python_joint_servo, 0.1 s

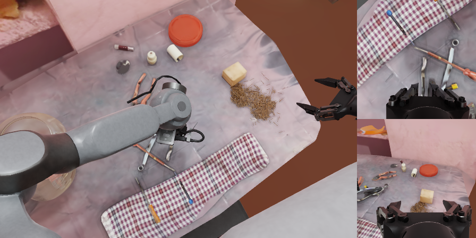R joints 84 -73 -86 116 5 -29 -80, 301 -448 257, 75 33 -56, 40 -92 -1, 89. L joints -19 -85 87 -83 35 -38 54, 396 -80 85, 1 0 -100, 58 81 1, 25. Camera 124 30 1110, 29 -15 -95, -45 -89 0
right.servo_j([1.469, -1.272, -1.494, 2.018, 0.084, -0.510, -1.393])
right.gripper.move(0.089)
left.servo_j([-0.327, -1.480, 1.511, -1.443, 0.603, -0.661, 0.935])
left.gripper.move(0.025)

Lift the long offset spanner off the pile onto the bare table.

left.servo_j([-0.273, -1.411, 1.536, -1.543, 0.794, -0.497, 0.879])
left.gripper.move(0.027)
